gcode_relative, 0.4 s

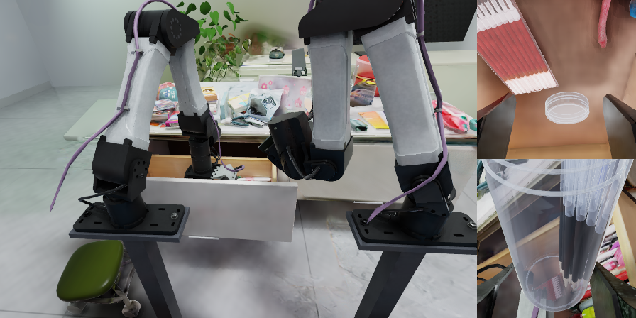R 265 -25 475, 97 6 -22, -11 -71 -69, 51. L 285 223 307, -1 1 -100, -99 14 1, 69. Camera -320 11 819, 84 9 -54, 8 -100 -4

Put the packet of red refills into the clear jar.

T1 G91 G1 X0.0 Y0.0 Z0.0 A0.0 B0.0 C0.0 S36.4
T2 G91 G1 X0.3 Y-13.0 Z0.2 A0.0 B0.2 C-0.2 S70.2
